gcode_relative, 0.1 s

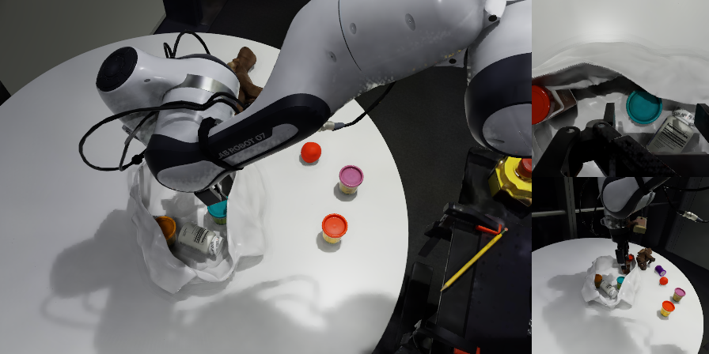R 644 37 150, -26 -16 -95, -57 82 2, 71. Camera 391 425 972, 18 -46 -87, -93 -37 0

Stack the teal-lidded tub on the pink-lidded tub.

G91 G1 X1.3 Y1.1 Z-2.6 A-0.1 B0.2 C-0.2 S70.4
